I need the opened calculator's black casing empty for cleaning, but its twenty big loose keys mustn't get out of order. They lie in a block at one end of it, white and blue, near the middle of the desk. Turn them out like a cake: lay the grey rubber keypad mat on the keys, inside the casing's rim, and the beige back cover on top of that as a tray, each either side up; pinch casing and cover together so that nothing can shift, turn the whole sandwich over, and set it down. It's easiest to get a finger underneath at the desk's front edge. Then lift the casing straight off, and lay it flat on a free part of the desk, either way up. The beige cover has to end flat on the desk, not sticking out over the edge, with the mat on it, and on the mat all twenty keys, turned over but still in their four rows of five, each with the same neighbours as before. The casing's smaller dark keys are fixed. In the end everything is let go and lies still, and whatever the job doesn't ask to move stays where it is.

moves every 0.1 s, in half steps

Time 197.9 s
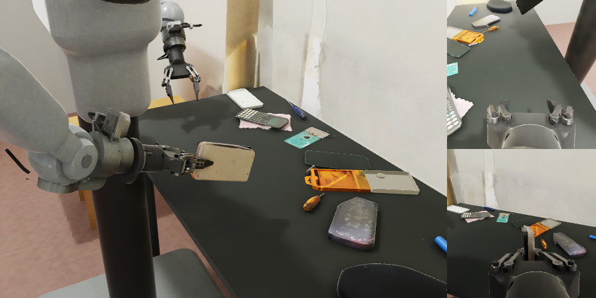C529 R493614443570541559566494425017e419509350 L469634562523569432405501469076e374546594

R498496505527514524490
R493500505529512523490
R493502503531512522490e512504493
R489508500531512522490e500508500
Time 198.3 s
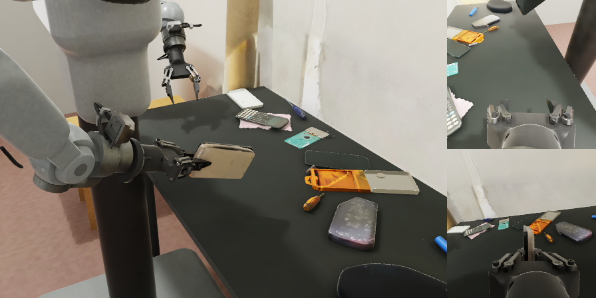C529 R492615443569540560557522421017e424509347 L469634562523569432405501469076e374546594

R495510493529516518490
R491514495529514518490
R486516497532512519490
R483518496533510517490e449516523
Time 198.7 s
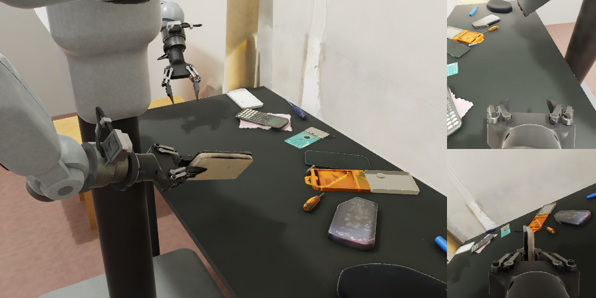C529 R489617442569536562544547424017e426513347 L469634562523569432405501469076e374546594

R492518486532514515490e442520528
R495524483530516516490
R492526486532514515490
R484528492534510514490e481544512
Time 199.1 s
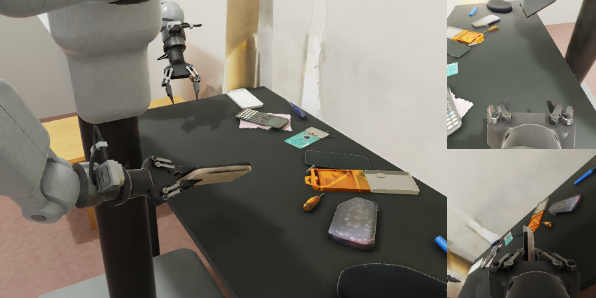C529 R487622440572530563529570434017e420519349 L469634562523569432405501469076e374546594

R485530491533508512490e463544521
R490534487533510512490
R493536488535510512490
R490540491536508513490e455560538
